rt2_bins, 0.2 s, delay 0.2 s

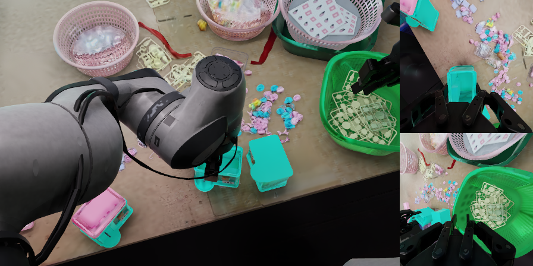R 432 -486 165, 9 42 -90, -10 -90 -43, 30. L 382 -128 103, 1 -2 -100, 91 -42 1, 72. Camera 67 -2 955, 41 -12 -90, -27 -96 0

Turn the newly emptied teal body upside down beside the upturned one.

0 125 147 132 147 128 118 1 131 131 134 105 132 114 163
